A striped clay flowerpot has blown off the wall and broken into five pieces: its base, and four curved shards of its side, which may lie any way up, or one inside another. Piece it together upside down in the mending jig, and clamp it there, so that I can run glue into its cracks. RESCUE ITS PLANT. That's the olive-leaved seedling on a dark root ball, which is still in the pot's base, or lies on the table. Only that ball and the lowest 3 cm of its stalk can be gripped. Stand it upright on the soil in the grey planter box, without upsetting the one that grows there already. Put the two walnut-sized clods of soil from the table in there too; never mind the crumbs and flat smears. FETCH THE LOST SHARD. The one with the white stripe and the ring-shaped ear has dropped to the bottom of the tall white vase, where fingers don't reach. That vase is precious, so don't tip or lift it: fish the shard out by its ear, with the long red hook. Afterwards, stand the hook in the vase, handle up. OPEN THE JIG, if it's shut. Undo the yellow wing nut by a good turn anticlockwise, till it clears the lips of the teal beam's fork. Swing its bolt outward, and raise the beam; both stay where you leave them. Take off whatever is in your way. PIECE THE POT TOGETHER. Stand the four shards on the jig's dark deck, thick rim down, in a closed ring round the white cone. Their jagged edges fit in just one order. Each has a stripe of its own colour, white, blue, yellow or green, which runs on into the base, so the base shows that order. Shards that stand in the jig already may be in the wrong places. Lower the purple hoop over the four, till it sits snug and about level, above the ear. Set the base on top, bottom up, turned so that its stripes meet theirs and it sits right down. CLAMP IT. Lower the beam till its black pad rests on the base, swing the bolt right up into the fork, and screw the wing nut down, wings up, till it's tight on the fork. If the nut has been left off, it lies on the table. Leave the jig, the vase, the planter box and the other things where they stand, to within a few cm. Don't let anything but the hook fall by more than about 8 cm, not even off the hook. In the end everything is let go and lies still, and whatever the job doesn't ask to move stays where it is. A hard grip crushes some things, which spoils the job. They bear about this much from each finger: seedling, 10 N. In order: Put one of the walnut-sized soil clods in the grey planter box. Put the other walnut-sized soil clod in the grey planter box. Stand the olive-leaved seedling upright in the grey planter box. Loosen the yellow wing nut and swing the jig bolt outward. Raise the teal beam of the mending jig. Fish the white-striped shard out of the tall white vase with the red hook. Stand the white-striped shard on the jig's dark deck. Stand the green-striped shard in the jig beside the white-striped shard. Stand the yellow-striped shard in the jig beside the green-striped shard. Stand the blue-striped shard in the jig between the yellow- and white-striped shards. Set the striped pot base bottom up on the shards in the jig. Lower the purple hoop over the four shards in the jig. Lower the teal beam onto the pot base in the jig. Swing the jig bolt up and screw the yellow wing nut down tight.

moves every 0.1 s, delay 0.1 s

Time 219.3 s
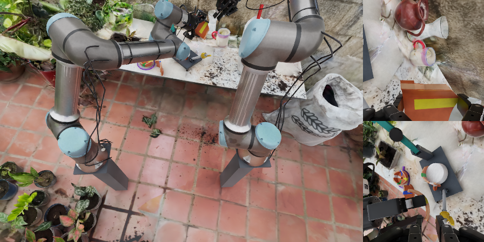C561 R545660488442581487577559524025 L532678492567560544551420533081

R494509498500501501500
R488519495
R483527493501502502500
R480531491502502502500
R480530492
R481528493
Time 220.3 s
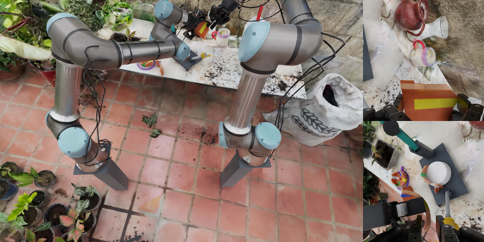C561 R537672486441580489576560524025 L532678492567560544551420533081

R492510498
R495506499
R497503499500500500476
R498501500500500500476
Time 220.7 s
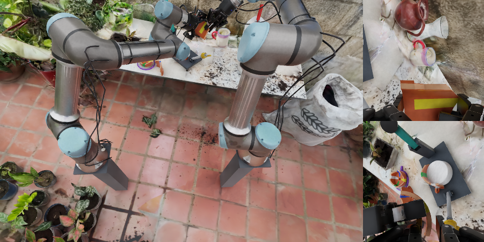C561 R535675485441580489576560524025 L532678492567560544551420533081

R499501500500500500476
hold
R500500500500500500484
R500500500500500500491
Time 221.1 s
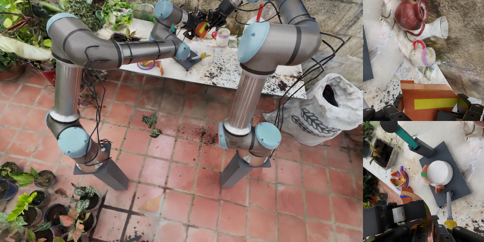C561 R534675485441580489576560524010 L532678492567560544551420533081

R500500500500500501491
R500500500500500501491
hold
hold
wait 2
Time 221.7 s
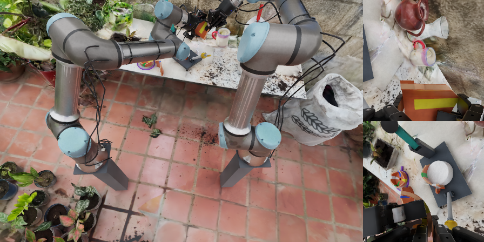C561 R534675485440579489576561524010 L532678492567560544551420533081

hold
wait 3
L500500500500500500514
L500500500500500500506
L500500500500500500506
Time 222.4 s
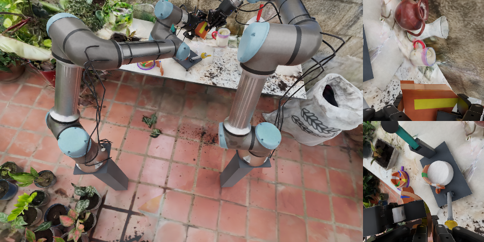C561 R534675485440579489576561524010 L532678492567560544551420533081

L500500500500500500506
L500500500500500500505
hold
hold
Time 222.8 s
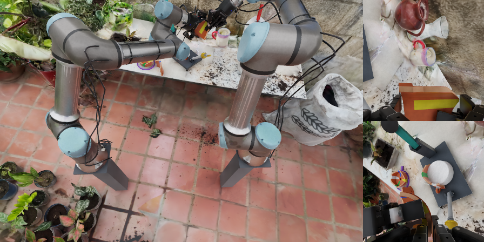C561 R534675485440579489576561524009 L532678492567560544551420533087

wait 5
L487490497
L474480493
L461469488
L452462484
R487514516511491496492 L443476479497501506460
R474528533523481493492 L437491475495502512460
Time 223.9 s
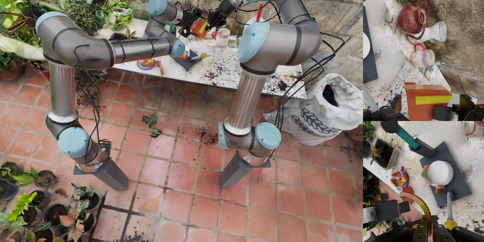C561 R534675485440579489576561524009 L524672489567561543551421533087

R462542548532472489492 L431515473491504521460
R454551559539465486492 L426533472488505527490
R449556564540461483492 L423546471485507531460
R447557567541458481492 L420554471484507533473
